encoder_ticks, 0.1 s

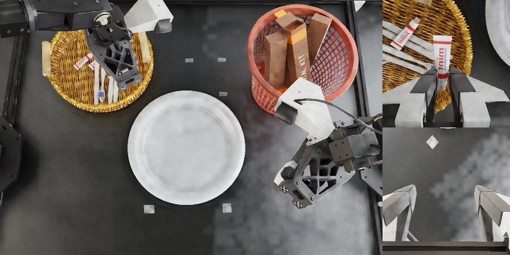R joints 11 -24 39 -1 53 57, -56 -165 186, -7 36 -93, 70 -65 -30, 57. L joints 27 7 19 1 67 -3, 167 144 117, -2 3 -100, -86 -50 0, 10. Camera -155 2 803, 28 -1 -96, 0 -100 1
2175,1775,2495,2033,2653,2694,57,2360,2129,2260,2056,2810,2013,10

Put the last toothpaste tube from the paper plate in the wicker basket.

2175,1775,2495,2033,2653,2694,58,2481,2152,2245,2056,2788,2029,8
